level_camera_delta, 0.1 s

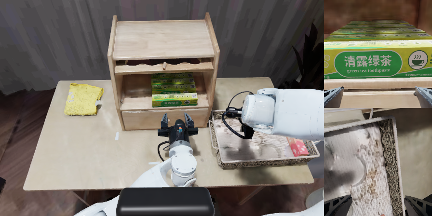R 309 666 432, 16 88 45, 13 -47 87, 52. L 59 723 480, -3 21 98, 100 0 4, 70. Camera 910, 0 81 58, 100 0 0

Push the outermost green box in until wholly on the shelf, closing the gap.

R500499500500500500500 L500498501501500500501
